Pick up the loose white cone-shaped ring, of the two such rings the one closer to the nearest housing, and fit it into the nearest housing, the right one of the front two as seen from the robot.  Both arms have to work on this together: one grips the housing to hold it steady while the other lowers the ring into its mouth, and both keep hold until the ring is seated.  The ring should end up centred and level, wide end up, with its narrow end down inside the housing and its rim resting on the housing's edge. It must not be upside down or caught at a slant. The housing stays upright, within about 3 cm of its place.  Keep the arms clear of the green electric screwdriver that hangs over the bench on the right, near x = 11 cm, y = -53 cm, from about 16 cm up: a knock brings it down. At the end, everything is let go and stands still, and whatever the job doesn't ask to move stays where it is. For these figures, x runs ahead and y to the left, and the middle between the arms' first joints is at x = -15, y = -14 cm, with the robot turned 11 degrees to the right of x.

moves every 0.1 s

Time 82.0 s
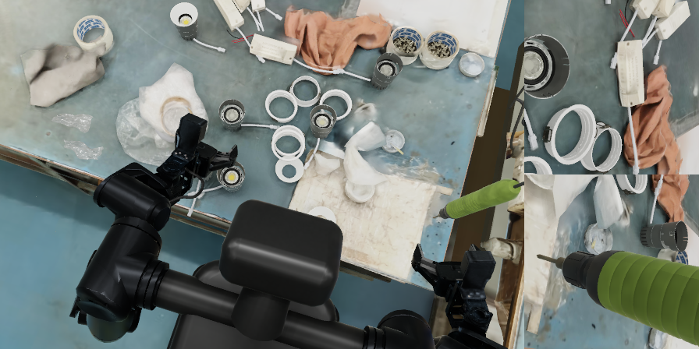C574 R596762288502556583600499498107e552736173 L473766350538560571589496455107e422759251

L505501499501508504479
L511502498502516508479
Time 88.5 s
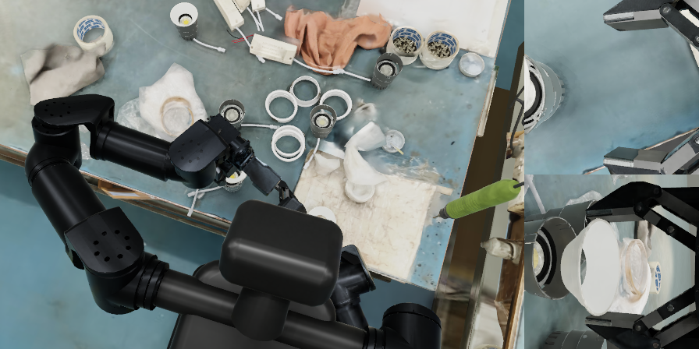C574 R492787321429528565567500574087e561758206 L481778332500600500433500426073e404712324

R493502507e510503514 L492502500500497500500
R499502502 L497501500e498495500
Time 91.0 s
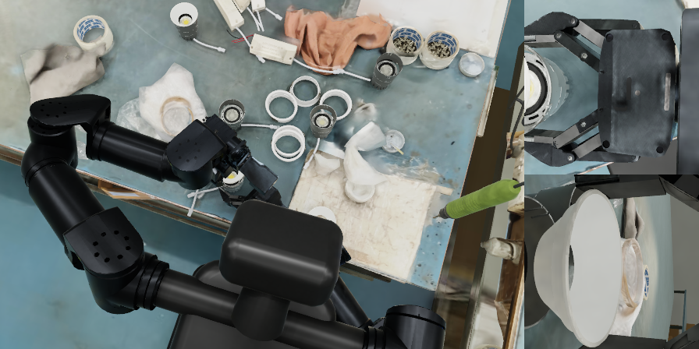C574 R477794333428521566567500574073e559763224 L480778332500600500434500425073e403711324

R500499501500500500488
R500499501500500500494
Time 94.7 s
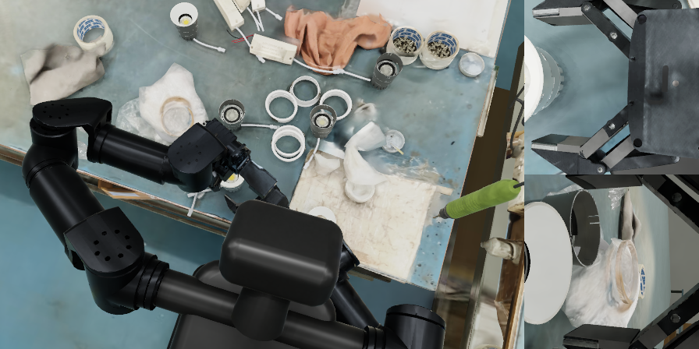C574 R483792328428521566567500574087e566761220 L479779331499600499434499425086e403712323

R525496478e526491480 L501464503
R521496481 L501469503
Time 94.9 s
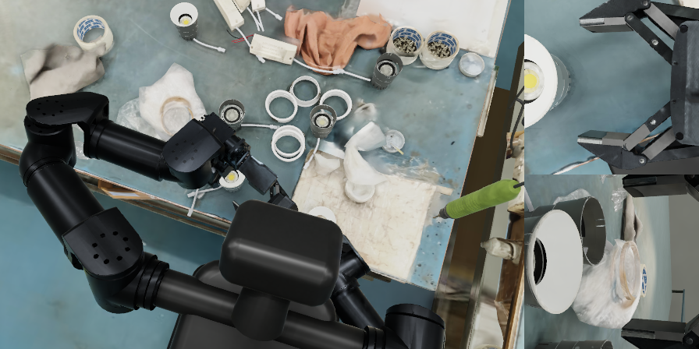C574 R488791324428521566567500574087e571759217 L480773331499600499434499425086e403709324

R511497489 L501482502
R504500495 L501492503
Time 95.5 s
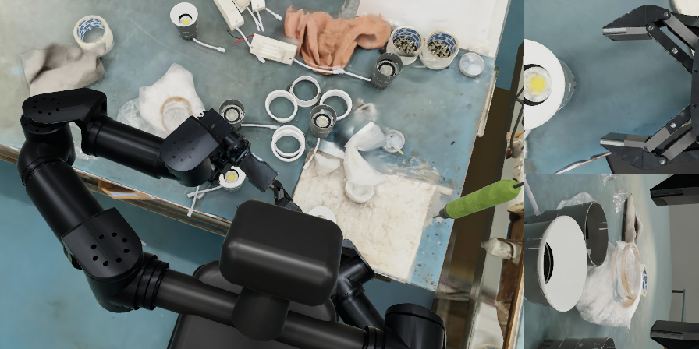C574 R489790322428521566567500574087e572758214 L480770332500600500434500425086e402708324

hold
hold
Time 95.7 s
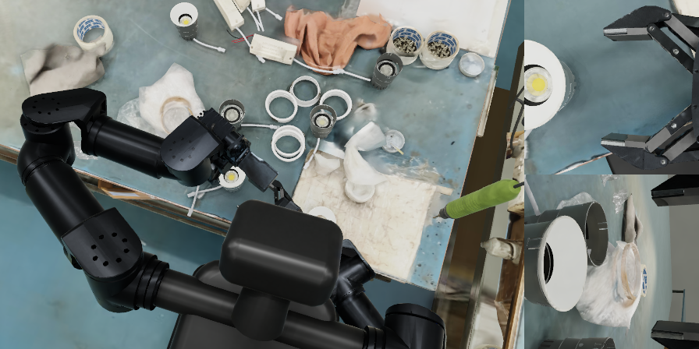C574 R489790322428521566567500574087e572758214 L480770332500600500434500424086e402707324

hold
hold
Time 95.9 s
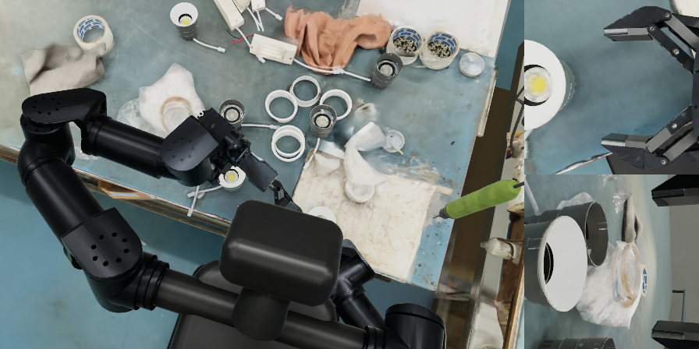C574 R489790322428521566567500574087e572758214 L480770332500600500434500424086e402707324

hold
hold
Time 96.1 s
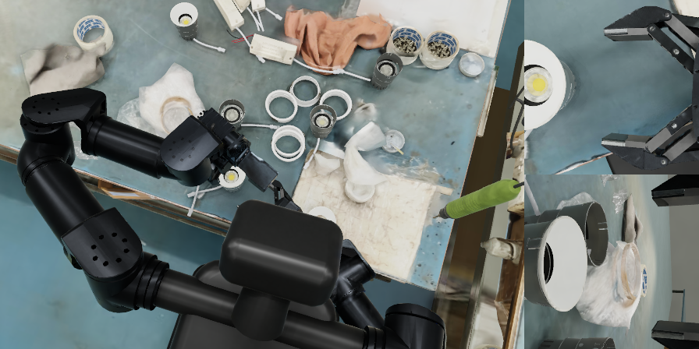C574 R489790322428521566567500574087e572758214 L480770332500600500434500424086e402707324

hold
hold
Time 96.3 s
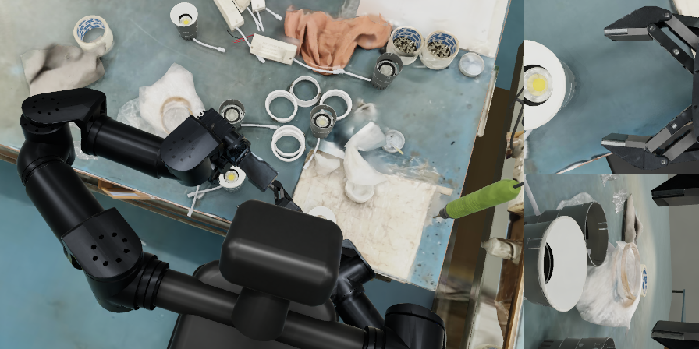C574 R489790322428521566567500574087e572758214 L480770332500600500434500424086e402707324

done
